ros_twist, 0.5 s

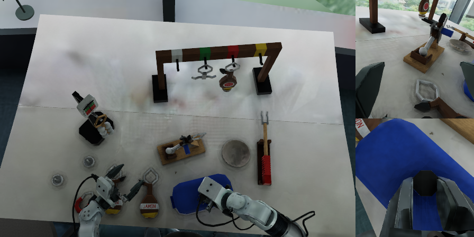R 237 -54 94, 30 57 -76, 89 -46 0, 24. L 278 180 104, 79 -61 -10, -58 -79 21, 82. Camera 73 27 1132, 37 1 -93, 6 -100 1

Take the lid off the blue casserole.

right_twist: {linear: {x: -0.004, y: -0.057, z: 0.074}, angular: {x: 0.37, y: 0.00, z: -0.35}}
right_gripper: {position: 0.010}
left_twist: {linear: {x: 0.017, y: -0.037, z: 0.004}, angular: {x: 0.44, y: -0.23, z: -0.19}}
left_gripper: {position: 0.035}
